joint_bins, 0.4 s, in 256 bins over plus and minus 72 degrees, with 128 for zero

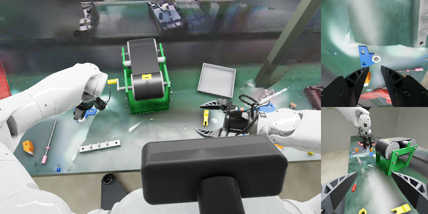R joints -13 -19 -38 -103 60 -28 19, 359 -118 173, 35 88 -33, 93 -37 -1, 89. L joints 20 -45 9 -78 23 28 -71, 468 342 83, 12 37 -92, -96 27 -1, 40. Camera 11 48 872, 50 -3 -87, -5 -100 0

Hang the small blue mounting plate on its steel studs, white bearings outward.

128 128 128 128 128 128 128 253 125 125 141 128 131 134 132 114
